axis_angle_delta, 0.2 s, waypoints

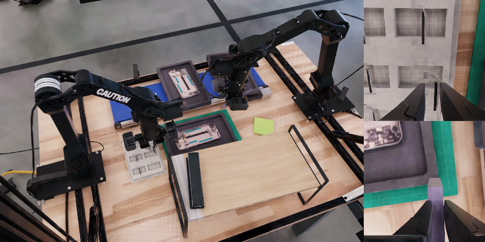R 70 -102 94, 4 13 -99, 99 -17 2, 9. L -1 213 47, 0 1 -100, -1 -100 -1, 10. Camera -526 279 894, 57 -19 -80, -32 -95 0

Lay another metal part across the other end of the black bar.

right position: 0.0 0.0 0.0; rotation: 0.82 -0.15 -0.55 0.1; gripper: 0.0
left position: 0.3 -4.0 1.1; rotation: -0.55 -0.04 -0.83 0.2; gripper: 0.0
